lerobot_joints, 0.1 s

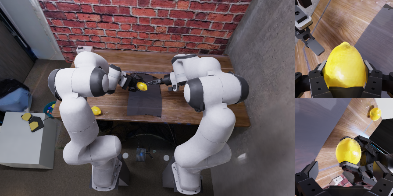R joints 9 13 -2 -132 80 120 51, 512 -15 178, 7 86 -50, -54 45 71, 85. L joints 12 18 -15 -129 -69 123 152, 514 52 142, 0 -84 -55, -54 46 -70, 52. Camera -187 6 1096, 53 1 -85, 3 -100 1
{"right_j1.pos": 8.7, "right_j2.pos": 12.7, "right_j3.pos": -1.8, "right_j4.pos": -131.6, "right_j5.pos": 80.4, "right_j6.pos": 120.4, "right_j7.pos": 51.2, "right_grip.pos": 100, "left_j1.pos": 11.7, "left_j2.pos": 18.5, "left_j3.pos": -15.4, "left_j4.pos": -128.6, "left_j5.pos": -69.2, "left_j6.pos": 122.6, "left_j7.pos": 151.7, "left_grip.pos": 61}

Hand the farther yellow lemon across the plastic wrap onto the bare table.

{"right_j1.pos": 9.0, "right_j2.pos": 12.9, "right_j3.pos": -1.7, "right_j4.pos": -131.6, "right_j5.pos": 80.6, "right_j6.pos": 120.4, "right_j7.pos": 51.1, "right_grip.pos": 100, "left_j1.pos": 11.6, "left_j2.pos": 18.8, "left_j3.pos": -15.4, "left_j4.pos": -128.2, "left_j5.pos": -69.1, "left_j6.pos": 122.5, "left_j7.pos": 151.6, "left_grip.pos": 15}
